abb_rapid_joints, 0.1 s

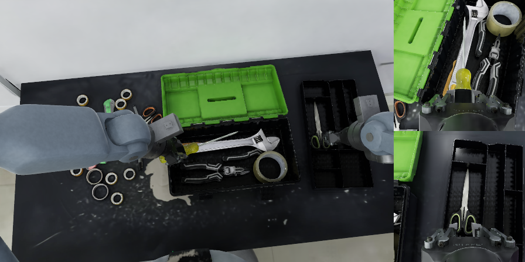R joints -91 -30 18 111 123 -21 13, 380 -436 72, 25 0 -97, 2 -100 0, 26. L joints 119 69 -66 -115 -105 21 0, 374 -3 107, 9 -35 -93, -96 -27 1, 31. Camera 145 -18 1014, 30 -3 -95, -11 -99 0
T_ROB_R: MoveAbsJ [-91.4,-29.7,18.1,110.9,123.1,-21.1,12.7], vmax, fine, tool0;
T_ROB_R: g_MoveTo 25.9;
T_ROB_L: MoveAbsJ [119.2,68.6,-66.0,-115.4,-104.8,21.4,0.2], vmax, fine, tool0;
T_ROB_L: g_MoveTo 30.7;

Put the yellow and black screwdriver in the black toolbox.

T_ROB_R: g_MoveTo 26.1;
T_ROB_L: MoveAbsJ [120.3,73.2,-67.5,-111.7,-98.7,20.5,6.1], vmax, fine, tool0;
T_ROB_L: g_MoveTo 0.0;
